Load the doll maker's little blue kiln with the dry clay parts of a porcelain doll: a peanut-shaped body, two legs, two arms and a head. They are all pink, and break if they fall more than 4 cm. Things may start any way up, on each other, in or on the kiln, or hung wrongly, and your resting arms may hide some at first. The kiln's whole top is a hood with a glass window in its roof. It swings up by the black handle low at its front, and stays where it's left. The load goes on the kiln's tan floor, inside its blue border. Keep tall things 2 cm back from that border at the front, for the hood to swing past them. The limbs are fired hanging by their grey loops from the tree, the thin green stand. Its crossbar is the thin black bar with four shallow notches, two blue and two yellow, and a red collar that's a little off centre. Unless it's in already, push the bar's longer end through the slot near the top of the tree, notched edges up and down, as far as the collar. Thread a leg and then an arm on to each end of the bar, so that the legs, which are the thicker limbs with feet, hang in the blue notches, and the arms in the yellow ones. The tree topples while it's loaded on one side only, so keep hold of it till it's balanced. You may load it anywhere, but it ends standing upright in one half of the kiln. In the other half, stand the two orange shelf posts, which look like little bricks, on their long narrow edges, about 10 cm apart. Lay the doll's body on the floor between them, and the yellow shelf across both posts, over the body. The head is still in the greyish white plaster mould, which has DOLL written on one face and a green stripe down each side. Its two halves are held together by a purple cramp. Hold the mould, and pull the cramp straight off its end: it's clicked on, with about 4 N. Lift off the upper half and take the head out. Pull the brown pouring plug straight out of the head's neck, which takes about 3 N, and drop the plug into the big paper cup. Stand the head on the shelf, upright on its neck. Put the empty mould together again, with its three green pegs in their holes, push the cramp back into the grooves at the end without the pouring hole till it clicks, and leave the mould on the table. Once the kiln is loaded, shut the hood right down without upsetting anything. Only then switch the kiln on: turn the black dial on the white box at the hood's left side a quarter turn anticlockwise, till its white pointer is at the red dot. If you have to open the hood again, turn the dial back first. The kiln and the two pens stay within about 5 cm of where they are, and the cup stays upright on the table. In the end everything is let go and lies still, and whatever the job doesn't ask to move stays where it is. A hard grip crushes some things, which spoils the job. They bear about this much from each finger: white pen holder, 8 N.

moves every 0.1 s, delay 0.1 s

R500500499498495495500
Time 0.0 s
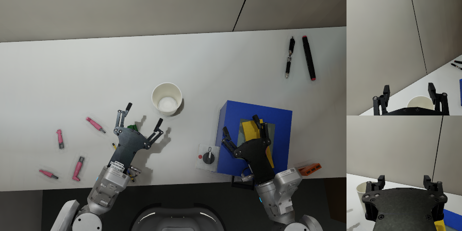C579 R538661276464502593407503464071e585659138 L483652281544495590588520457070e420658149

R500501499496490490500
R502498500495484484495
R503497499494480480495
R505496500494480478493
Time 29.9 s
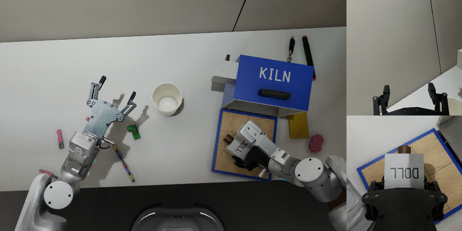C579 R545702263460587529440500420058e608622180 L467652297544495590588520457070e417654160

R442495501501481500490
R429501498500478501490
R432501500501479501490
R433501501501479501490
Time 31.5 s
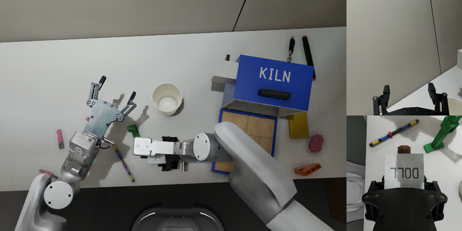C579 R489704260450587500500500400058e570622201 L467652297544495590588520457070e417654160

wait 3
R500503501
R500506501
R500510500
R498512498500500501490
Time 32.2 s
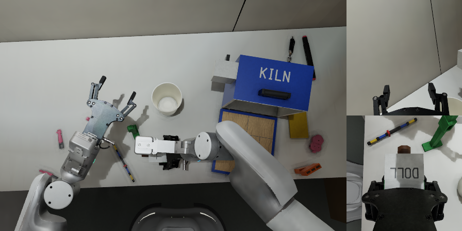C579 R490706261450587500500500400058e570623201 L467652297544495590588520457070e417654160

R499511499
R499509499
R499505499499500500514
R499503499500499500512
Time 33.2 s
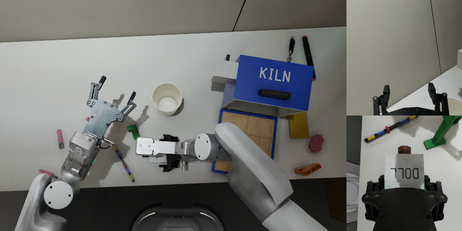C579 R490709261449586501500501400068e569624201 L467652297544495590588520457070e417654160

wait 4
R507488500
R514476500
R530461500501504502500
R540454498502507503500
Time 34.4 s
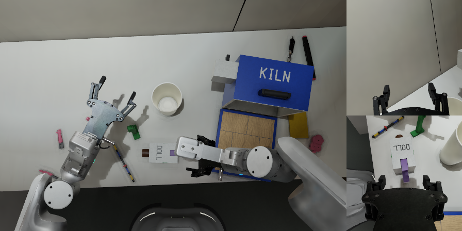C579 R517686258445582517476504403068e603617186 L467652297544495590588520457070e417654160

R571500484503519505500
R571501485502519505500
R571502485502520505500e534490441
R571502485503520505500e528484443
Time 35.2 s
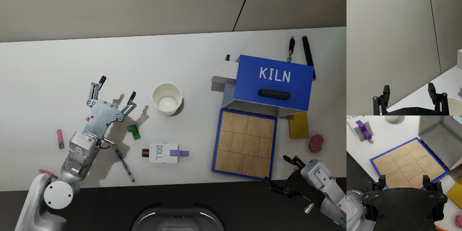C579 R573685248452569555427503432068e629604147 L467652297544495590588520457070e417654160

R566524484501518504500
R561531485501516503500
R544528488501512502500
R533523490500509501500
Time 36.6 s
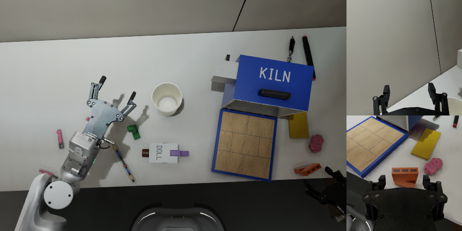C579 R599701246464564568411499454068e630604143 L467652297544495590588520457070e417654160

R492511517
R495507512
R499502507500500499469
R501500503500500499469
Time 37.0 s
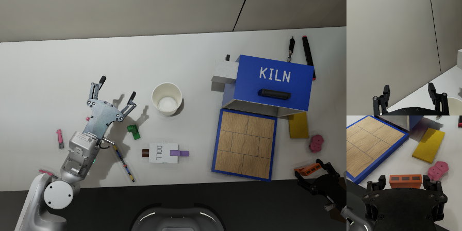C579 R596705250464565567411499454058e629609146 L467652297544495590588520457070e417654160

R501498502501500500479
R501499502501500500489
R501499501500500500489
R500499501500500500489
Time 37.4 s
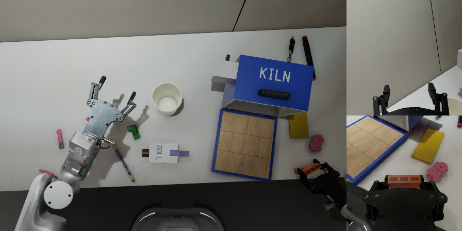C579 R597705251464564568411500454050e629609146 L467652297544495590588520457070e417654160

R496488505500503500490
R492477509500505500490
R476484526501514500490
R463498541501523500490
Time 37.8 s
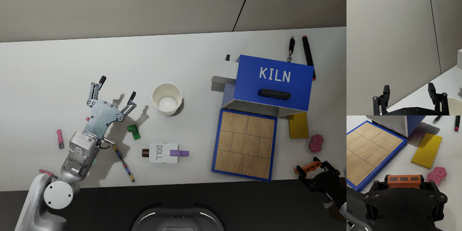C579 R595700256475565572406502466050e627612148 L467652297544495590588520457070e417654160

R445504544501523502490
R446504546501524502490
R451503543501522502490
R456503539501520502490
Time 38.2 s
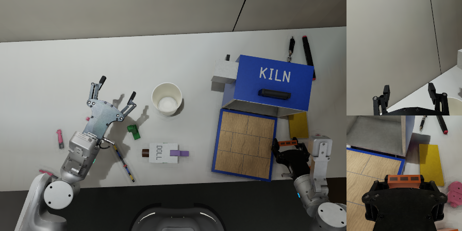C579 R576703273502564577400501501050e616628160 L467652297544495590588520457070e417654160

R470502528500515502490
R477501519500509502490
R492500511500505500490e484511507
R496499504e493507501
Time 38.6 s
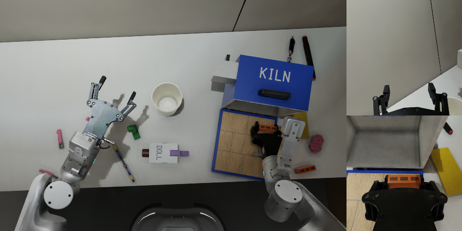C579 R567703282513564576401500517050e604638169 L467652297544495590588520457070e417654160

hold
R501502499
hold
hold
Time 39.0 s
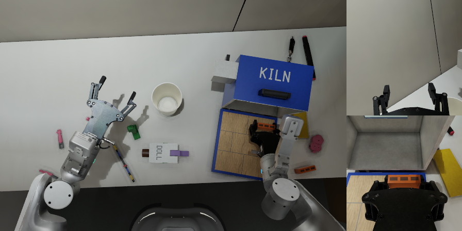C579 R567703282513564575401500517050e602639169 L467652297544495590588520457070e417654160

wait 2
R500503500
R500507500
R499511499
R498513498
R498512498
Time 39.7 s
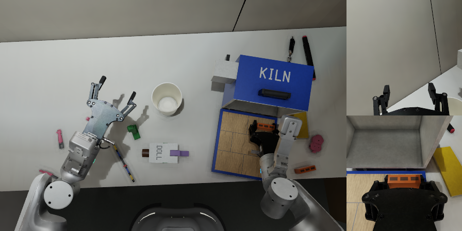C579 R567707282513564575402500518050e601640169 L467652297544495590588520457070e417654160

R498510499501501500490
R499506500501501500514
R498503499500500500513
R499500499500499500509
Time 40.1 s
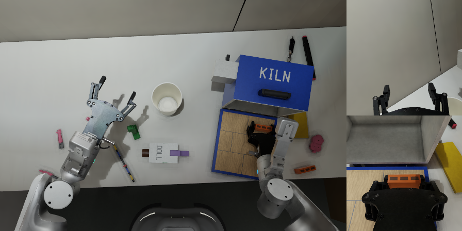C579 R567709282514564576402500518060e600641169 L467652297544495590588520457070e417654160

hold
hold
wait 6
R499494492
R497487484
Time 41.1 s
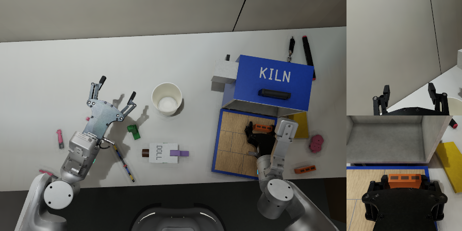C579 R566708280513564576402500517061e602640167 L467652297544495590588520457070e417654160

R506475478499502501500
R515465475498503501500
R536472480496504501500
R552485484494506502500
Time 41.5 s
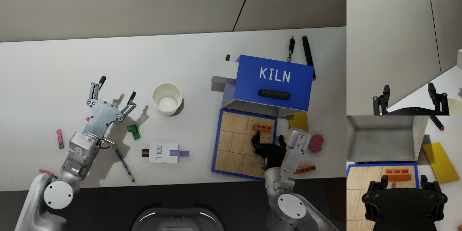C579 R572698271514567573402499521061e610635162 L467652297544495590588520457070e417654160

R564493486494508501492
R563497486494507501492
R557507487494506501492
R553515488494506501500e508493487
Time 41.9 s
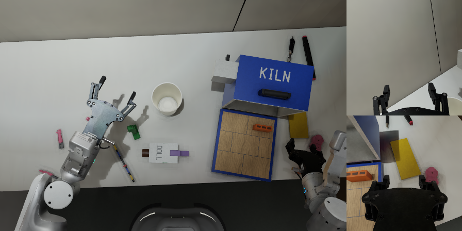C579 R596698265519574565405499530053e619628155 L467652297544495590588520457070e417654160

R537520491495505500500e502501492
R525520494497504500500
R510512497
R503504499
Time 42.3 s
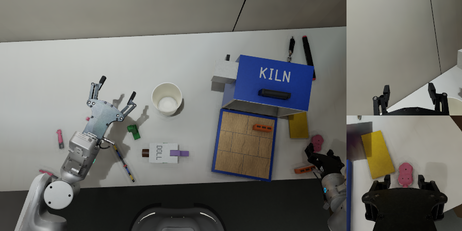C579 R608704263522577560406500535051e620627153 L467652297544495590588520457070e417654160

hold
hold
R502509508501505500500
R504518515501509500500
R504521516500506501500
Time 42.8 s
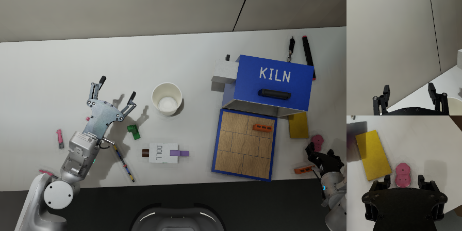C579 R609708265526576559408500540051e618629155 L467652297544495590588520457070e417654160

R505519516
R505511510500501500469
R501504503500501500469
R500500501500500500480
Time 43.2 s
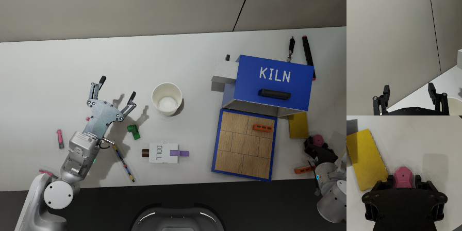C579 R610713269527577558409500542032e613633159 L467652297544495590588520457070e417654160

R500500501500500500489
R500500501500500500489
R500500501500500500489
R494487500500499500490
R488475500500498500490
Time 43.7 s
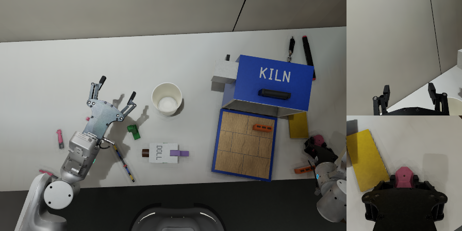C579 R609712269527577558409500542032e613633159 L467652297544495590588520457070e417654160

R465478502501494500490
R444488502501491500490
R431494500500489501490
R431494500500488501490
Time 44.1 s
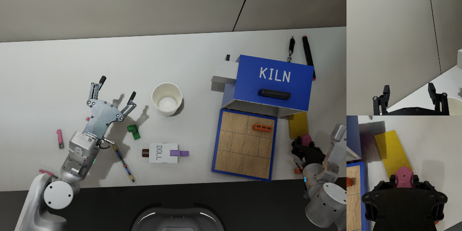C579 R590706269520577561405500532032e612634160 L467652297544495590588520457070e417654160

R438494501501489501490e483516507
R443495500501491501490e482516507
R458498499500494501490
R471498500500496500490
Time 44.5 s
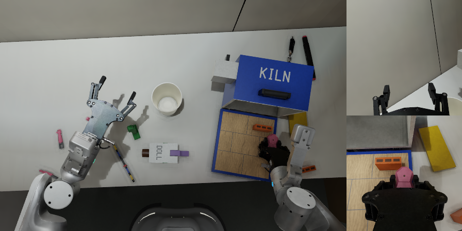C579 R568705268511576563402499519032e607639163 L467652297544495590588520457070e417654160

R487497501
R494498500
hold
hold
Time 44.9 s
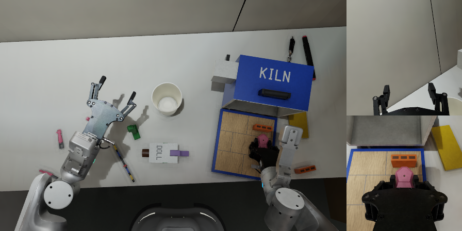C579 R565704269511576564402499518032e605640164 L467652297544495590588520457070e417654160

R500503500
R500506500502499500490
R500511500504500499490
R501515498504500499490
R500515498
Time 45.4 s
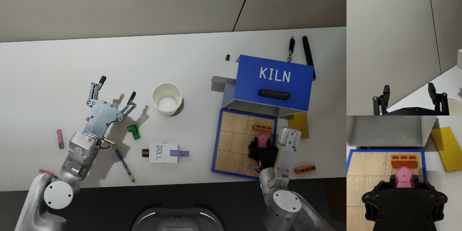C579 R564707269511573568401499517032e604641163 L467652297544495590588520457070e417654160

R501512498502500499490
R500506500502501499514
R499505498500500500513
R500504497499500501510
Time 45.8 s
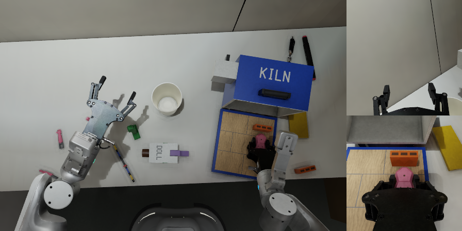C579 R564710269512571570401500517042e604642162 L467652297544495590588520457070e417654160

R501501499
hold
hold
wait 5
R498491490
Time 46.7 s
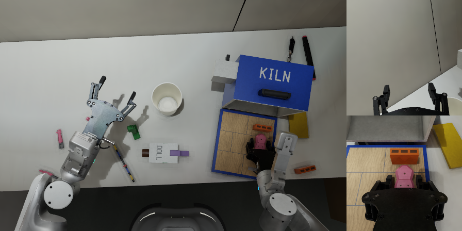C579 R564710269511571569401499517044e605641161 L467652297544495590588520457070e417654160

R496482481
R498473466500498500500
R502469453499496500500
R519476448498490499506
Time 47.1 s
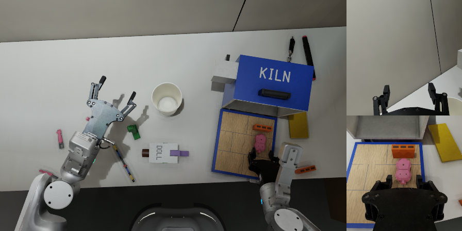C579 R564700256510572569401499515044e613633154 L467652297544495590588520457070e417654160

R534483449498485499506
R554493458497483498513
R561500467496481498511
R565511487497484497512
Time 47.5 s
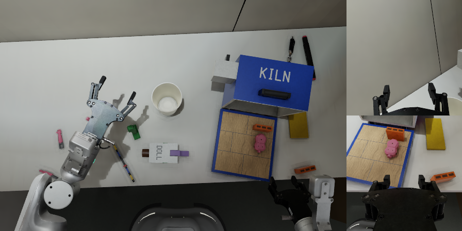C579 R581696239491575566401498488058e628612142 L467652297544495590588520457070e417654160

R562520504498486497507
R543521513498492498505
R529517517499497498500
R508508512
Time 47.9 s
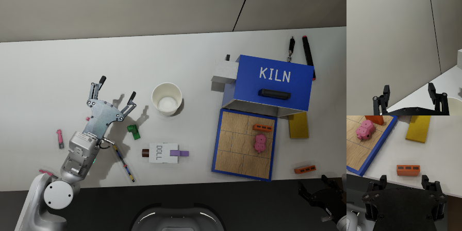C579 R599704242483577562403500474065e630604140 L467652297544495590588520457070e417654160

R503502506
R498499502
R499499502
R499499502
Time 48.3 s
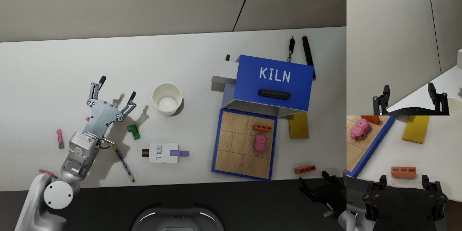C579 R600705243484577562403500474065e630606141 L467652297544495590588520457070e417654160

R499499502
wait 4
R498505504
R496510508500502500500
R495515512
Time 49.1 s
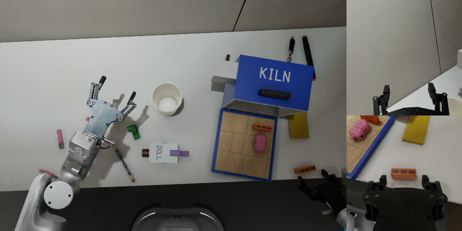C579 R599706245484577562403500475065e629610142 L467652297544495590588520457070e417654160

R495518515500502501500
R496516513
R496513510
R498507505500500500472
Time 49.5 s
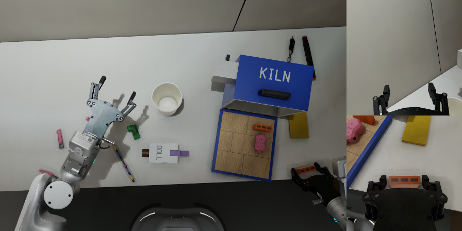C579 R597712250485576563403500477065e626617144 L467652297544495590588520457070e417654160

R499503501500500500472
R500501499500500500482
R500501499500500500489
R500501499500500500489
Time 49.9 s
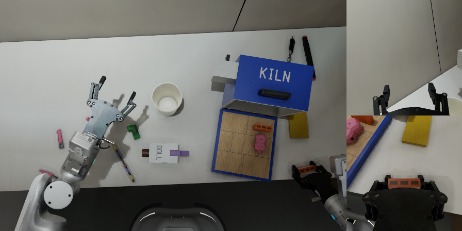C579 R597713251485576563403500477049e626618145 L467652297544495590588520457070e417654160

R500501499500500500489
R493488500500502500490
R486476502500505500490
R461477508500512500490
R441486512500518500490
R424490514501518503490
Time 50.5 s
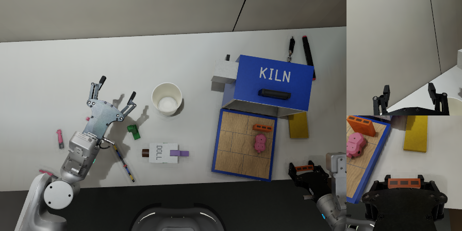C579 R585707253499577564400502496049e622624147 L467652297544495590588520457070e417654160

R431490514502517503490
R446492511501512503490
R461494508501509502490e467532512
R482497505501505501490e481518504
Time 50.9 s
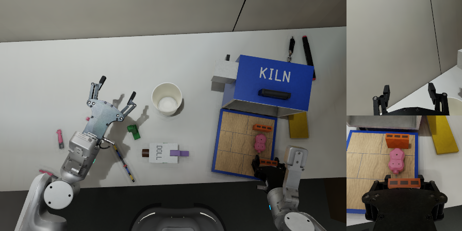C579 R564704257511576564401501516049e610639154 L467652297544495590588520457070e417654160

R493500501
hold
hold
hold
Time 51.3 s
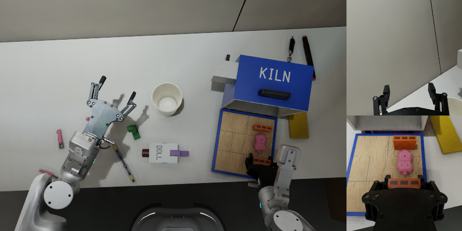C579 R562704257510576564401499517049e606643154 L467652297544495590588520457070e417654160

R500503500501500499490
R500506500502500499490
R498510499503500500490
R498512499504499499490
R498512498504499499490
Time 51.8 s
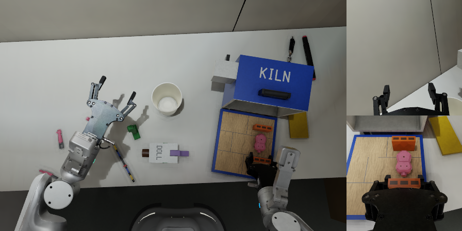C579 R563706258511572568401500517049e606644153 L467652297544495590588520457070e417654160

R499511498503500500490
R499507498501500500514
R499503498500500500513
R498502499500500500509
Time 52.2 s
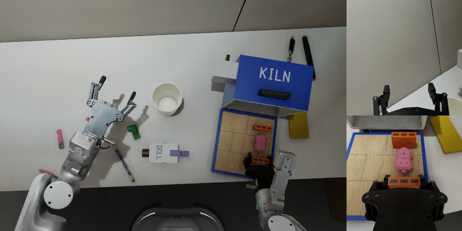C579 R563709257512571570401500517060e606644152 L467652297544495590588520457070e417654160

hold
hold
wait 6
R499491491
R497482482
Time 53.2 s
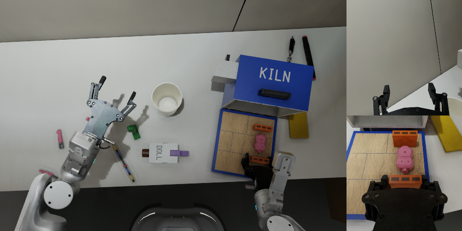C579 R562708256512570570401500517061e607643151 L467652297544495590588520457070e417654160

R509468491504498500500
R521459503508496500500
R540471523513496498505
R549489537516494498505
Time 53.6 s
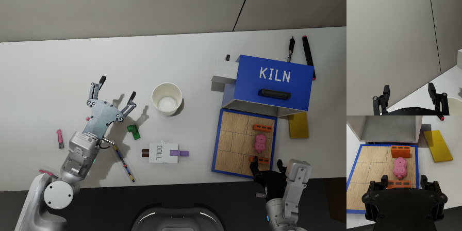C579 R568695258507561579401498511062e614637148 L467652297544495590588520457070e417654160

R558503540516495497506
R559507540516495497500
R550522534513496497500
R542535529511497498500
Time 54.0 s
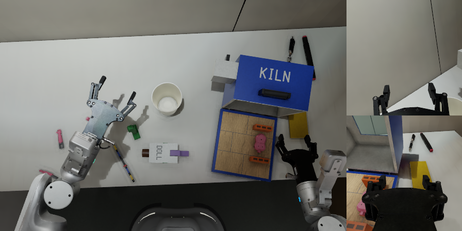C579 R590697275502541591400499502068e615635149 L467652297544495590588520457070e417654160

R525536518506498499500
R517529511503500499500
R505514506e487512505
R502505501e494506500
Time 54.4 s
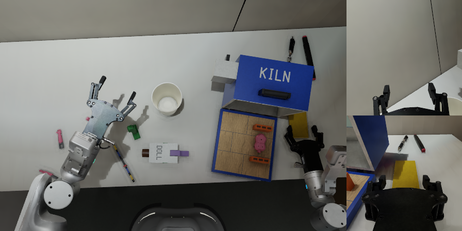C579 R597709280500534594400500500068e609641153 L467652297544495590588520457070e417654160

hold
hold
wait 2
R500502507
R500505514
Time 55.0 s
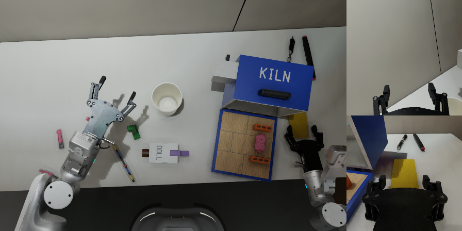C579 R597710281500535594400500500068e607643154 L467652297544495590588520457070e417654160

R500506522
R500508525500499500500
R500505521
R501503516
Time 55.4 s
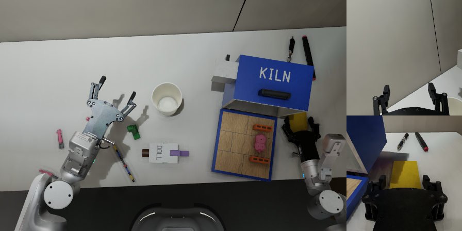C579 R597713289499535594400500499068e602645160 L467652297544495590588520457070e417654160

R500501509501500500476
R500499503501500500476
R500499500500499500484
R500499500500499500489
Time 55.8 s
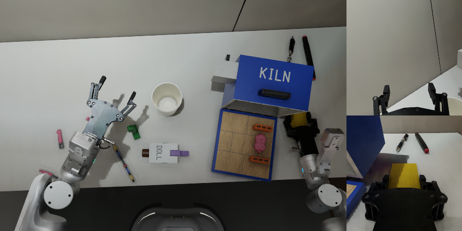C579 R597713291498534594400499498056e599645163 L467652297544495590588520457070e417654160

R501499500500500500489
R501499501500500500489
R501489501
R501478500
